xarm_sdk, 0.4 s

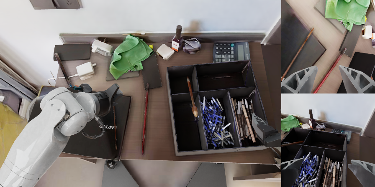R 356 -295 236, 77 24 -59, 29 -96 -1, 79. L 435 140 116, 44 -33 -84, 55 -63 54, 35. Camera 170 -3 843, 37 8 -93, 4 -100 -7
right.set_servo_cartesian([356.0, -295.1, 235.8, -178.6, -54.1, 15.7])
right.set_gripper_position(850)
left.set_servo_cartesian([434.9, 140.1, 115.5, 147.2, -5.5, 44.7])
left.set_gripper_position(380)

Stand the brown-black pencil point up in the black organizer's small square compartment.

left.set_servo_cartesian([435.7, 195.2, 104.4, 155.4, -12.2, 28.8])
left.set_gripper_position(368)
